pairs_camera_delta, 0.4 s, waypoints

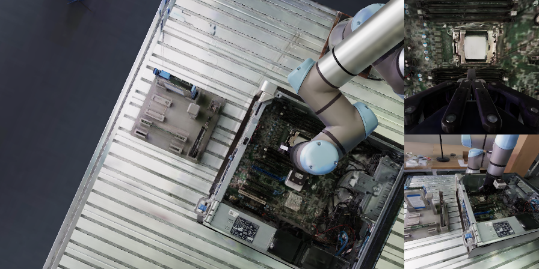R 261 60 1411, 0 4 100, 91 42 -2, 0. Camera 1494, 0 -4 -100

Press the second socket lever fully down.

position x=-9 y=+1 z=+15 rotation rx=-0.2 ry=-0.1 rz=+0.0
